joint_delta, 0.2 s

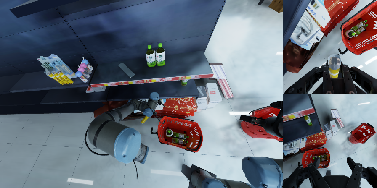R joints -74 -55 -112 -79 83 15, 373 -367 1023, 45 -1 -89, -1 -100 0, 87. L joints -89 -96 -132 -51 99 25, 365 219 638, -14 14 -98, -43 -90 -6, 34. Camera 71 4 1596, 42 35 -84, 38 -90 -19

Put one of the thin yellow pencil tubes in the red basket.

R500500500500500500501 L415411529524475488480
